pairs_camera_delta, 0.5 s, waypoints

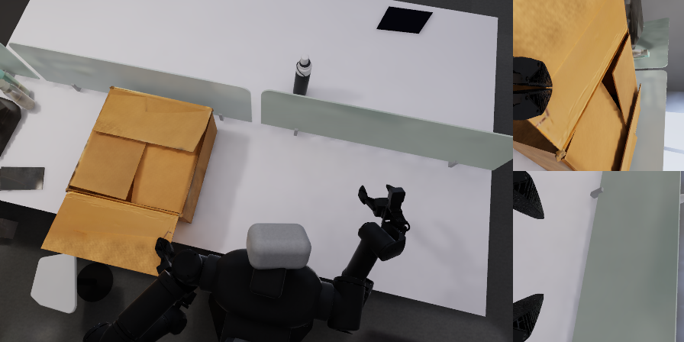R 471 54 1425, -3 -58 81, 100 -3 2, 92. L -376 270 1388, -50 -64 58, 84 -53 14, 0. Camera 1624, -3 -30 -95

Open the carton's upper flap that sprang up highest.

L: position x=-8 y=-35 z=-22 rotation rx=+0.6 ry=+0.9 rz=+4.2
